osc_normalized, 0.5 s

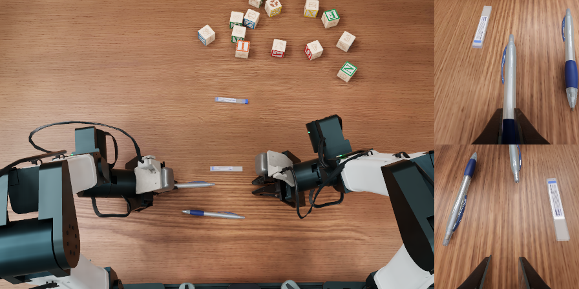R 225 -39 25, -8 81 -57, 99 0 -14, 22. L 231 143 23, 9 -81 -57, -99 -10 -1, 11. Camera 30 54 898, 32 -1 -95, -1 -100 0

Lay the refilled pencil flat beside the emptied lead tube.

[0.126, -0.363, 0.057, 0.013, -0.013, -0.056, 0.53, 0.334, -0.314, 0.024, -0.058, -0.021, 0.232, 0.81]
